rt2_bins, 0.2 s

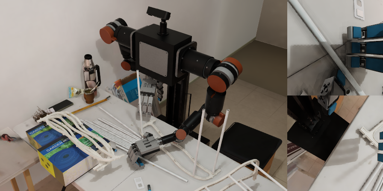R 43 -25 97, -23 -8 -97, -97 8 22, 142, tips -102 -34 149, -165 -202 126, -134 -218 125, -105 -236 124. L 446 206 15, 2 5 -100, 100 4 2, 15, tips -98 73 131, -87 96 123, -62 112 121, -34 123 112. Camera 1417 1106 1380, -62 -55 -56, -67 75 0

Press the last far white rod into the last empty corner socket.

0 128 128 128 128 128 128 0 128 128 128 128 128 128 128 128 128 128 128 128 128 128 128 128 128 128 225 128 128 128 128 128 128 128 128 128 128 128 128
